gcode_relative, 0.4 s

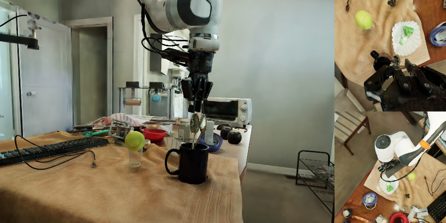R 659 26 198, 0 10 -100, 100 8 0, 27. Camera 168 -389 252, 67 74 -10, 74 -67 4

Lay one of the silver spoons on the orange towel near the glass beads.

G91 G1 X-0.5 Y0.1 Z-17.1 A-0.1 B-0.2 C-0.3 S28.2
